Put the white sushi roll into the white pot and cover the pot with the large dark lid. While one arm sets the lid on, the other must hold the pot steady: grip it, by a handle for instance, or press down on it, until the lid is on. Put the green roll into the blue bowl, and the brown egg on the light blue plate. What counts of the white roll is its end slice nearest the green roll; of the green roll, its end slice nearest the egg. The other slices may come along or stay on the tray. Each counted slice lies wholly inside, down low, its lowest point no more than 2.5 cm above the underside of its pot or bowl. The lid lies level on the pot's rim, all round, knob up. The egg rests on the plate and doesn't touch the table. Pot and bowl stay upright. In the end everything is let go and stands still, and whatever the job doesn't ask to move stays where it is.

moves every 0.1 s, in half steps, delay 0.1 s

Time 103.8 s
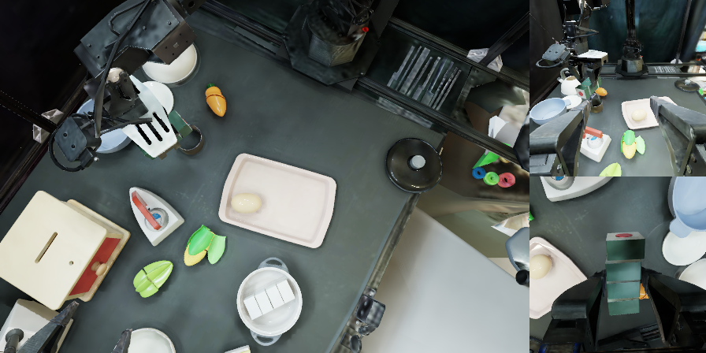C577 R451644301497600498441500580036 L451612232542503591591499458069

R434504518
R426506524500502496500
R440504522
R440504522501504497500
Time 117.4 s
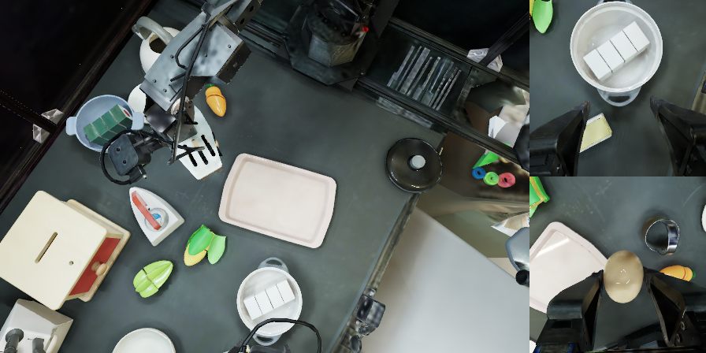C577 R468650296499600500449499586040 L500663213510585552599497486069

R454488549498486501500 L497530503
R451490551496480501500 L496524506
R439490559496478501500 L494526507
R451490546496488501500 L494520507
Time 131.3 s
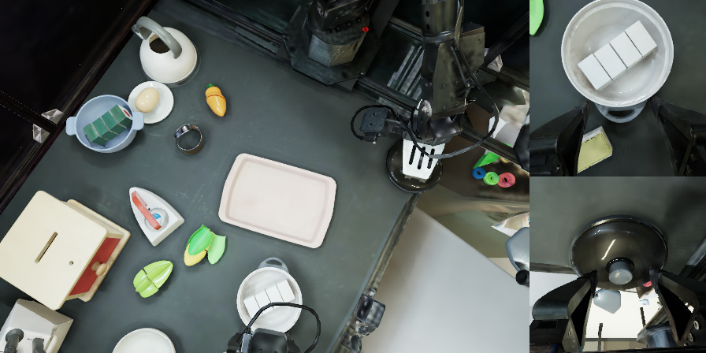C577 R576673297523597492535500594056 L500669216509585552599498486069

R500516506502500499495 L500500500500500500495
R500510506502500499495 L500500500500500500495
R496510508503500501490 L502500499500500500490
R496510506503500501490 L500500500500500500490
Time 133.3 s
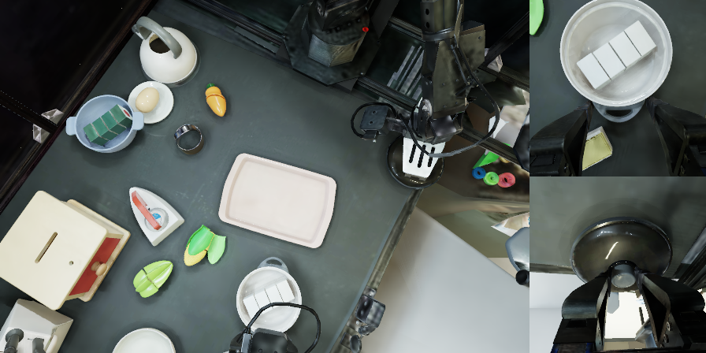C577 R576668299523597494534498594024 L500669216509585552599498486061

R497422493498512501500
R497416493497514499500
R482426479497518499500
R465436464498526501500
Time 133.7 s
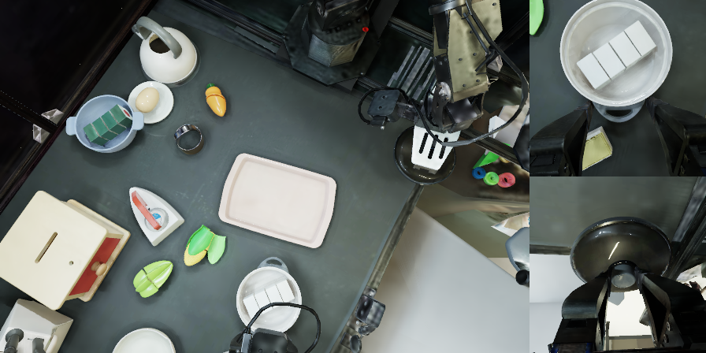C577 R575657298522597492541498591024 L500669216509585552599498486061

R458448456498528501500
R448464447497526499500
R442478441497524499500
R436486438497526499500
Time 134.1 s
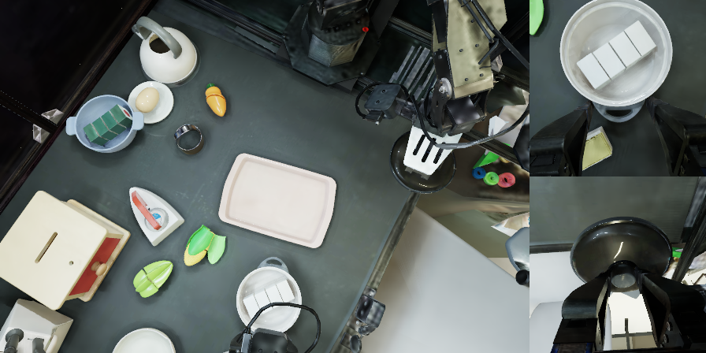C577 R568650291521597488554499584024 L500669216509585552599498486061

R436492438498524501500
R436492438498524501500
R435494439500524500500
R434492437500524500500
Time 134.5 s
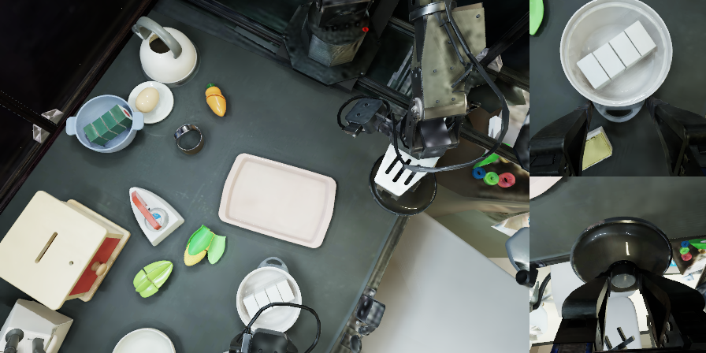C577 R556648280519597485567499574024 L500669216509585552599498486061

R432492438498524501500
R435492439498526501500
R432492438498526501500
R432492438499526498500
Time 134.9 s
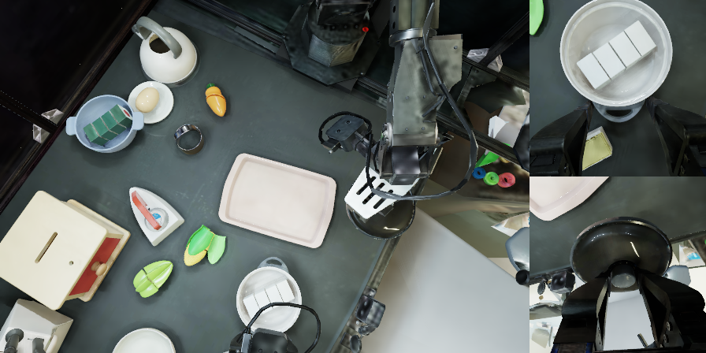C577 R547648271516597483575499566024 L500669216509585552599498486061

R432492438498524501500
R432492438498526501500
R432490438498526501500
R433490440498524501500
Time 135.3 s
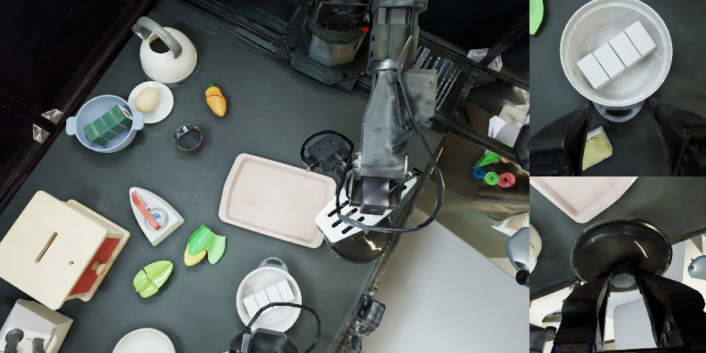C577 R537648261514597481584499554024 L500669216509585552599498486061

R431490440498524501500
R428488439497526499500
R429488441498526501500
R433492446498524501500
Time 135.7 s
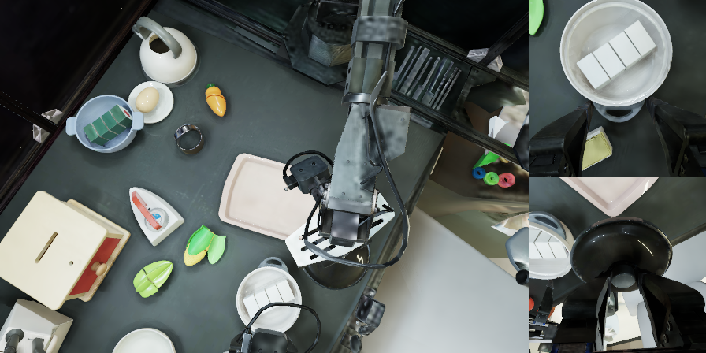C577 R524647249511597479592498540024 L500669216509585552599498486061

R444496453498522501500
R453496460496520501500
R458496469496516501500
R465494475496512501500
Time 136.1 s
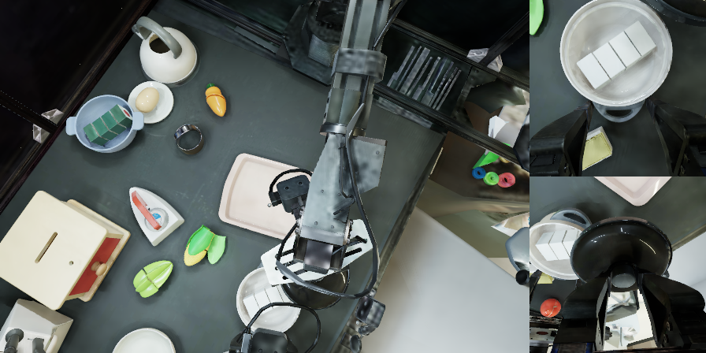C577 R517649242508597478595499530024 L500669216509585552599498486061

R474490482498508501500
R481496490498506501500
R487500494
R488502496
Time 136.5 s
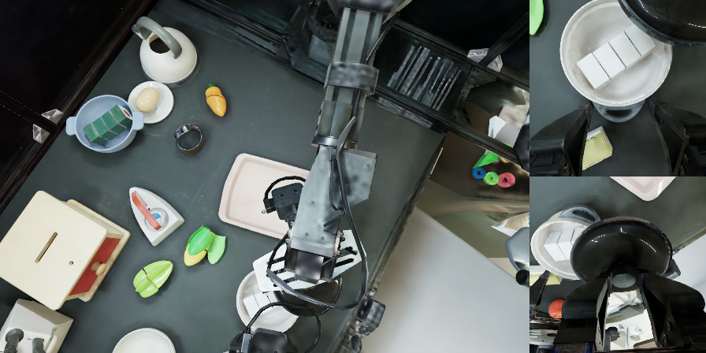C577 R516650241508597478596498528024 L500669216509585552599498486061

R489506498
R489508500
R490508502
R491506504
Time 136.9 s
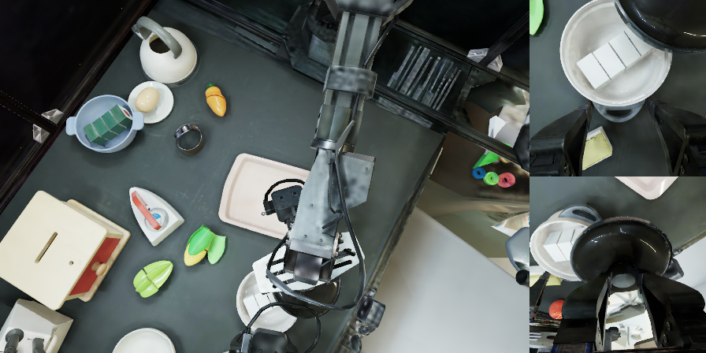C577 R515651240508597477596499527024 L500669216509585552599498486061

R491506504
R491502504
R490500502
R490496502
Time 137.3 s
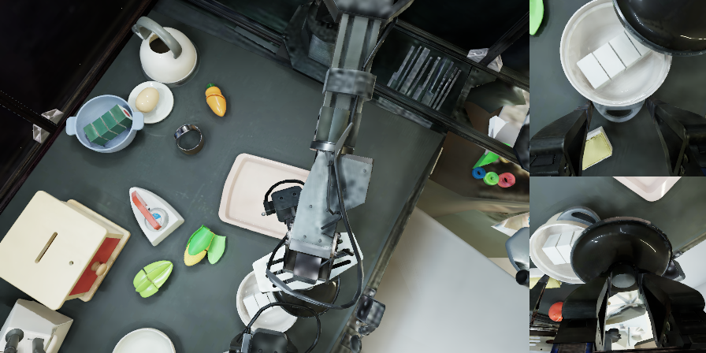C577 R515653240508597477596499527024 L500669216509585552599498486061

R490496502
R490494502
R490494502
R490494502
R493494503
R498494501
R498496501
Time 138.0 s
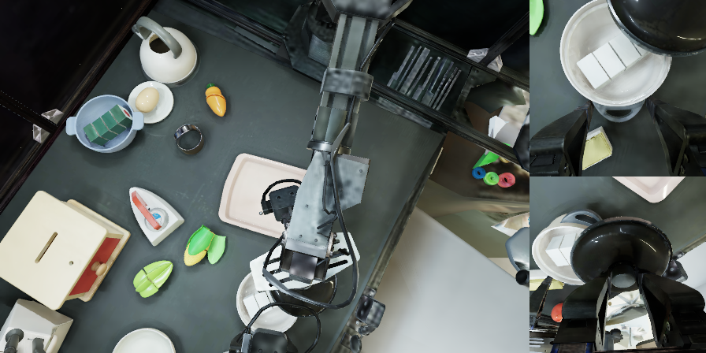C577 R514653240507597477596499526024 L500669216509585552599498486061

hold
hold
R500494500
R500494500
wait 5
R481500490
R464504477
R449510466
R451516467
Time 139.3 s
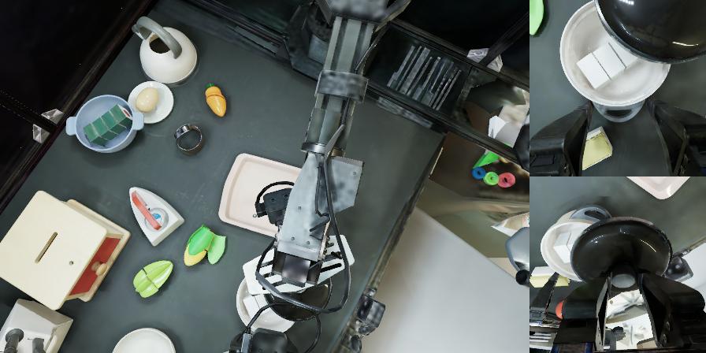C577 R509652238507597476597500526024 L500669216509585552599498486061

R462514474
R472512476
R477514479
R478512481
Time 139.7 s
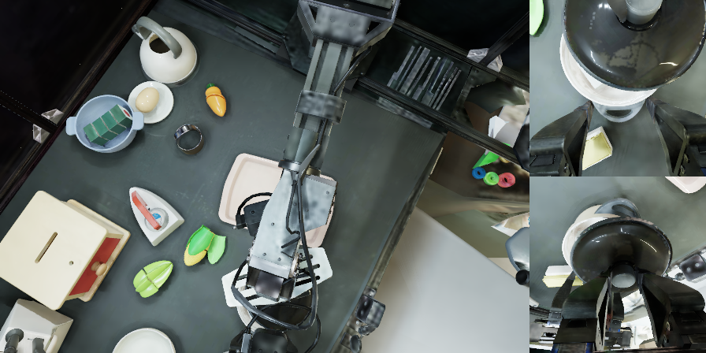C577 R504654234507597477597499526024 L500669216509585552599498486061

R481512484
R484512485
R489508487
R492512490
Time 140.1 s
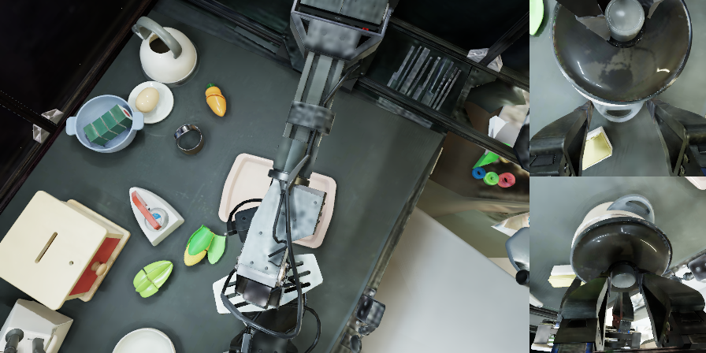C577 R501655232507597477597499526024 L500669216509585552599498486061

R495518491
R495520491
R495514493
R495510493
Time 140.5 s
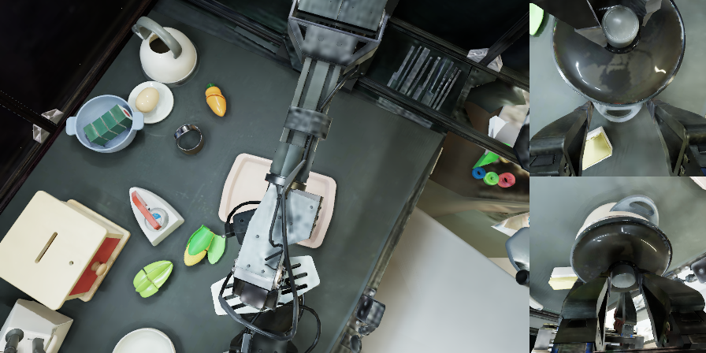C577 R500656232507597477597499526024 L500669216509585552599498486061

R498508494
R498506494
R498506494
R498506494
R498506494
R498506494
R498506494
R497506497
R497504497
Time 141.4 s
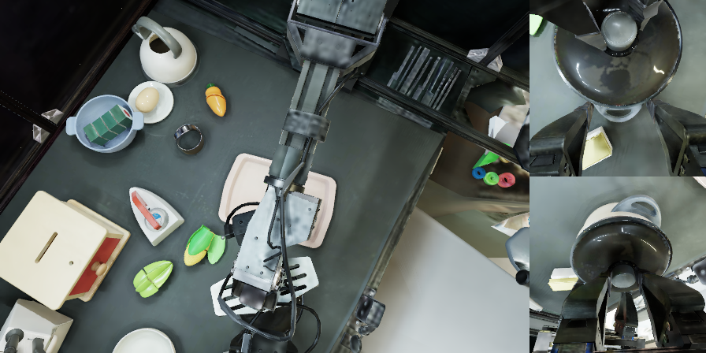C577 R500657231507597477597499526024 L500669216509585552599498486061

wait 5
R500506500
R502508499
R502508499
R502506499
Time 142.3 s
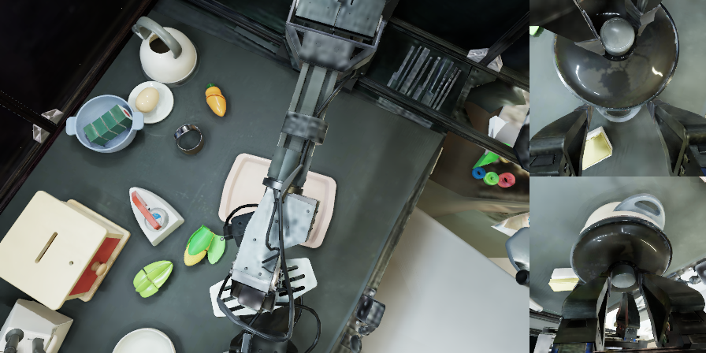C577 R500658231507597476597499526024 L500669216509585552599498486061

R503506503
R503504501
hold
R503504503
R503504503
R503502501
R503502503
R503502503
R503502503
R503502503
hold
R504502505
R504502505
R504502505
R504502505
R504502505
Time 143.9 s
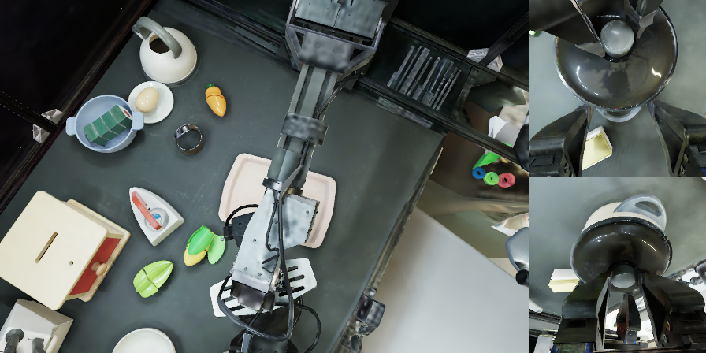C577 R500658231507597476597499526024 L500669216509585552599498486061

R504502505
R504502505
R503500503
R504500505
R503500503
R503500503
R503500503
R503500503
R503500503
R501500504
R504500505
R505500507
R504498505
R501498504
R501500504
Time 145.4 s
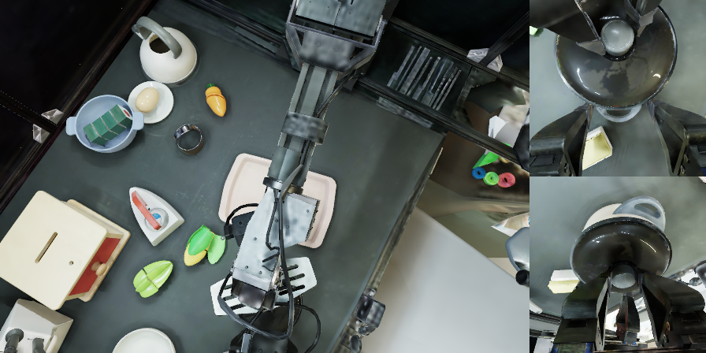C577 R500659231507597477597499526024 L500669216509585552599498486061

hold
R501496504
R501496504
hold
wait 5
